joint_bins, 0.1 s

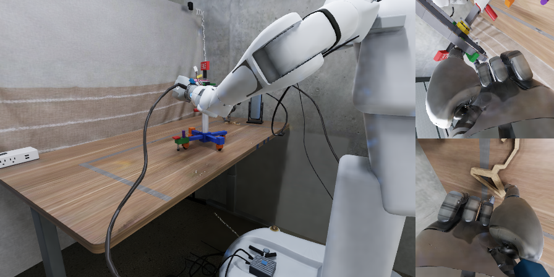R joints 20 -47 -107 -57 6 -31 17, 684 -497 25, -16 -21 -96, -79 61 0, 37, tips -52 -139 234, -48 -184 234, -20 -142 134, 1 -143 131, 21 -149 123. L joints 37 76 50 -117 -36 -19 25, 537 112 290, 19 -95 -24, 98 20 -2, 21, tips -64 150 218, -63 179 218, -32 149 122, -11 151 120, 9 157 112. Camera -16 916 329, 50 -82 -27, -85 -52 0

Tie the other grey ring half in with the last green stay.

127 129 128 130 128 129 127 107 128 128 128 128 128 128 128 128 128 128 128 128 128 128 128 129 128 126 128 128 128 127 62 128 128 128 128 128 128 128 128 128 128 128 128 128 128 128
